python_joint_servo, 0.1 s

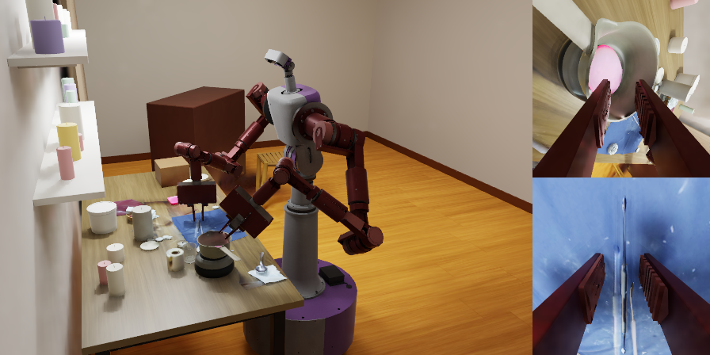R joints 152 -105 -118 -69 15 119 141, 478 -12 14, 0 0 -100, -97 26 0, 28. L joints 62 52 -85 -121 -56 86 -81, 479 431 152, 51 -41 -76, 59 -47 66, 20. Base. Head 0 57. Camera 847 1822 873, -33 -88 -34, -94 35 0
right.servo_j([2.652, -1.826, -2.059, -1.207, 0.257, 2.079, 2.460])
right.gripper.move(0.028)
left.servo_j([1.087, 0.906, -1.488, -2.114, -0.983, 1.494, -1.422])
left.gripper.move(0.020)
base.move(0.000, 0.000, 0.000)
head.move(-0.001, 1.000)

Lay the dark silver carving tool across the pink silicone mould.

right.gripper.move(0.020)
left.gripper.move(0.019)
head.move(0.000, 0.999)
